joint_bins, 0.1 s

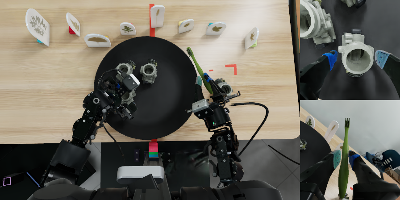R joints -27 10 4 97 -28 3 25, 289 -150 196, 96 27 -5, 24 -78 58, 13. L joints -6 -22 27 88 -18 -26 61, 256 93 54, 22 -27 -94, -78 -63 0, 72. Camera 146 1 850, 12 1 -99, -2 -100 -1

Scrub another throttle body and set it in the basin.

128 128 128 128 129 128 128 0 128 128 128 128 128 128 128 198
